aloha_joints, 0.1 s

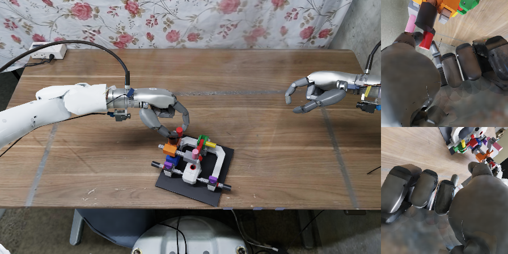R joints -42 -66 -8 -81 26 24 65, 493 -286 263, -31 66 -68, -95 -21 23, 26, tips -51 -136 238, -49 -170 238, -18 -133 140, 0 -134 138, 15 -145 126. L joints -16 50 101 -72 -18 -58 -14, 442 26 213, -49 -48 -72, 69 -72 1, 15, tips -58 151 216, -59 175 217, -27 150 121, -12 153 121, 8 162 108. Camera 32 1 866, 55 -1 -84, -1 -100 0
[-0.283, 0.872, 1.757, -1.264, -0.318, -1.005, -0.238, 0.15, -0.058, 0.151, 0.216, -0.059, 0.175, 0.217, -0.027, 0.150, 0.121, -0.012, 0.153, 0.121, 0.008, 0.162, 0.108, -0.726, -1.148, -0.148, -1.415, 0.462, 0.419, 1.129, 0.28, -0.051, -0.136, 0.238, -0.049, -0.170, 0.238, -0.018, -0.133, 0.140, 0.000, -0.134, 0.138, 0.015, -0.145, 0.126]

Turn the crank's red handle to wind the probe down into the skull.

[-0.282, 0.847, 1.756, -1.204, -0.341, -1.037, -0.261, 0.00, -0.058, 0.151, 0.216, -0.059, 0.175, 0.217, -0.027, 0.150, 0.121, -0.012, 0.153, 0.121, 0.008, 0.162, 0.108, -0.726, -1.148, -0.148, -1.415, 0.462, 0.419, 1.129, 0.30, -0.050, -0.136, 0.238, -0.049, -0.170, 0.238, -0.018, -0.133, 0.139, 0.000, -0.134, 0.138, 0.015, -0.145, 0.126]
